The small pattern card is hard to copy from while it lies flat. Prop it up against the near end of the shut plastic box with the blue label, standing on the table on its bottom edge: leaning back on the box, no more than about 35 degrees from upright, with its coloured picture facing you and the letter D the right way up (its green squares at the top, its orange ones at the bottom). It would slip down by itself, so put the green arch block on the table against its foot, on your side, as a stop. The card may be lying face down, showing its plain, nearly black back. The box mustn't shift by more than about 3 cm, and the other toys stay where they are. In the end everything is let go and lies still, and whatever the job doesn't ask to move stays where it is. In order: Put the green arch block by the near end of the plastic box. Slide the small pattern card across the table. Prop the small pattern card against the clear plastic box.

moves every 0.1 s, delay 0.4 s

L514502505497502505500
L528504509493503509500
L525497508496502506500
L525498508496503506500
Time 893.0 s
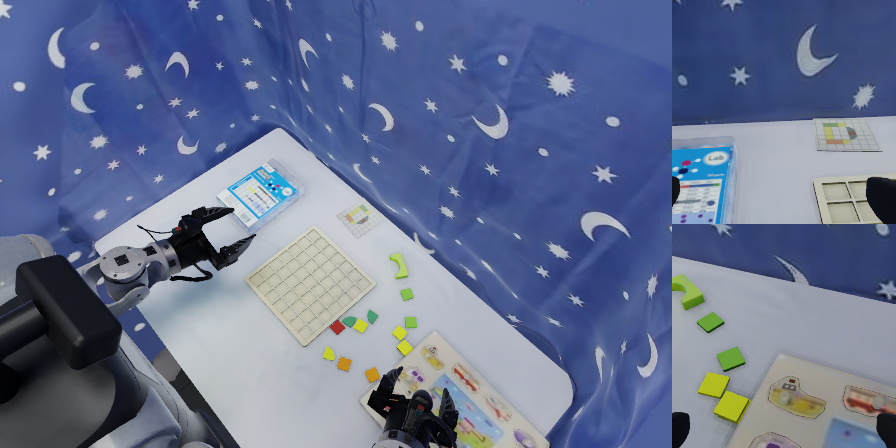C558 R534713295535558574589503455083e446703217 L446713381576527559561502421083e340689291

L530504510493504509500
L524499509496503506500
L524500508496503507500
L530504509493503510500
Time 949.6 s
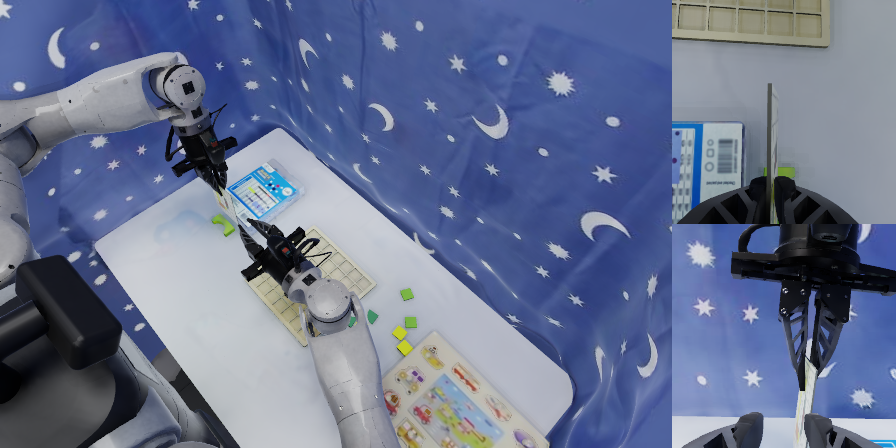C558 R449699370432506573573500568021e511683247 L432709399513594468426487434002e355643379

L502527504501501506499
L500521503
L500522502e506498501
L499519500498500503499e514497503
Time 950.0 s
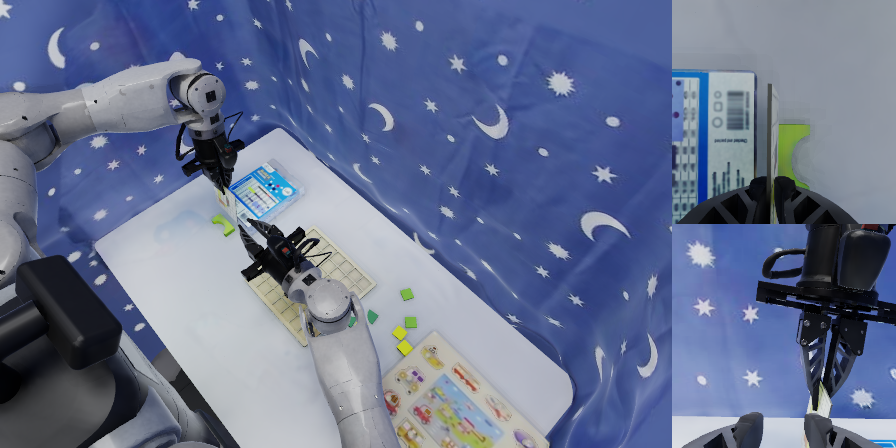C558 R449699370432506573573500568021e511683247 L432718404500596473428481434002e363642382

L500511502496500506499
L502507503494500506499
L500506502494499507499
L499503503497499504524
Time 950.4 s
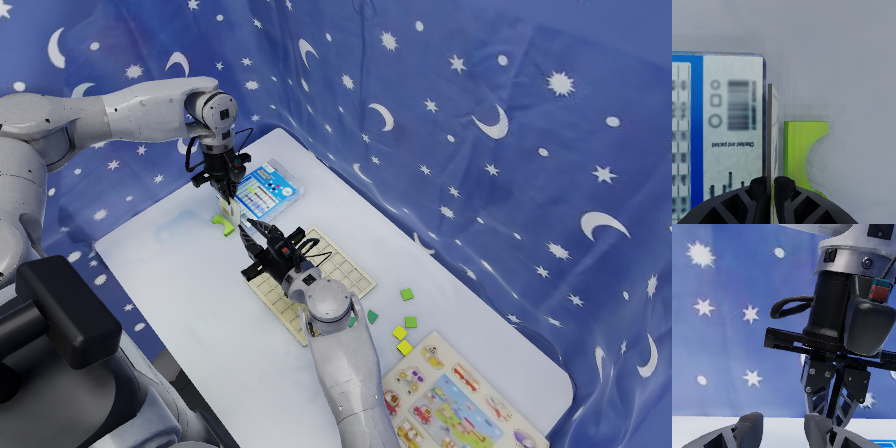C558 R449699370432506573573500568021e511683247 L432727405497596473428479434002e368644383

L500501502499500501524e506494501
L499500501500500500516e502494501
L500499502
hold
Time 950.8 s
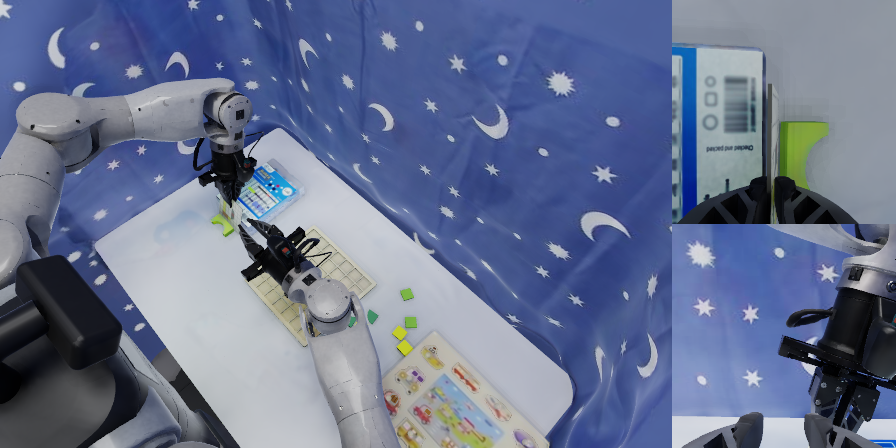C558 R449699370432506573573500568021e511683247 L432731405488593465430467436006e378645385

hold
hold
L501494502
L501488504
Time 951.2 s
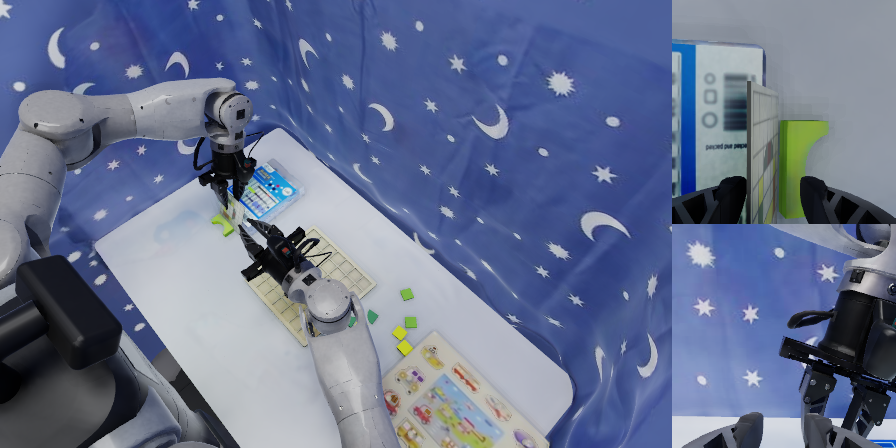C558 R449699370432506573573500568021e511683247 L432731405488593465430467436025e379644385

L504476510
L506466514e513470501
L506461516
L504461518
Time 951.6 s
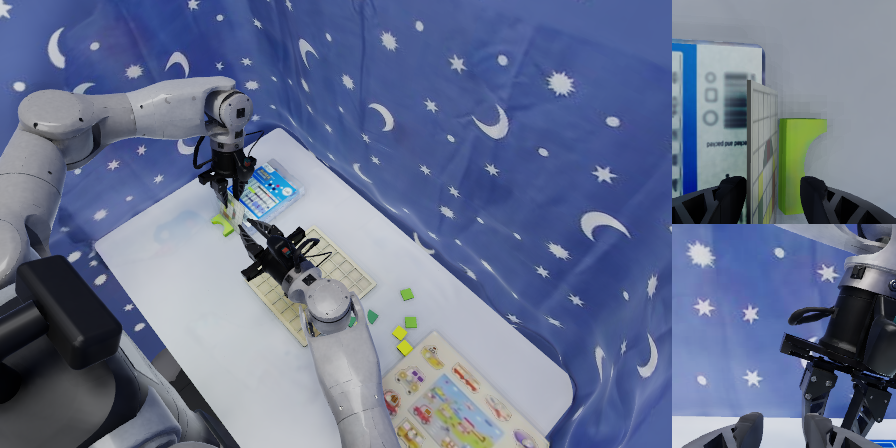C558 R449699370432506573573500568021e511683247 L432730405488593465430467436025e379643385

L502478511
L499494506
L498501501
hold
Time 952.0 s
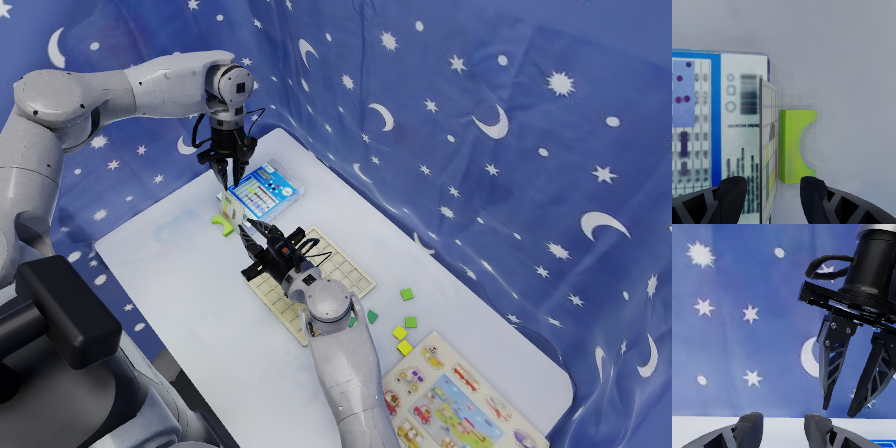C558 R449699370432506573573500568021e511683247 L434716410488593464430466437025e383633385

hold
hold
hold
hold
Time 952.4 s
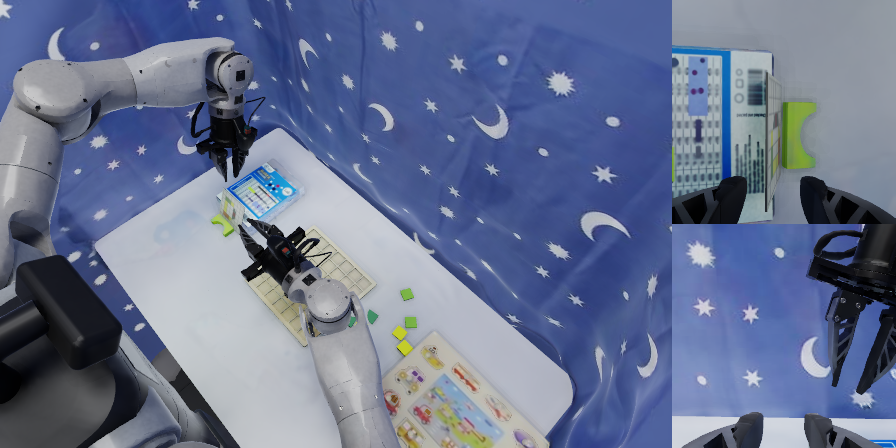C558 R449699370432506573573500568021e511683247 L435712412488593465430467436025e386628384

hold
hold
hold
hold
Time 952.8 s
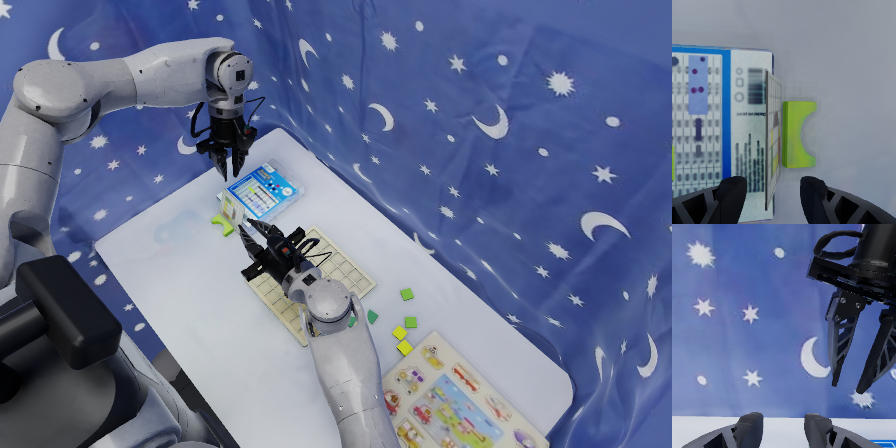C558 R449699370432506573573500568021e511683247 L434712412488593465430467436025e386628384

hold
hold
hold
hold
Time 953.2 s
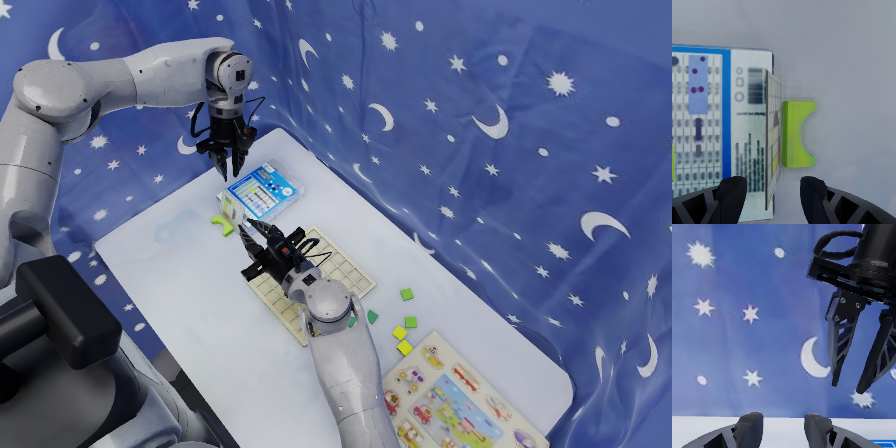C558 R449699370432506573573500568021e511683247 L434712412488593465430467436025e386628384

done
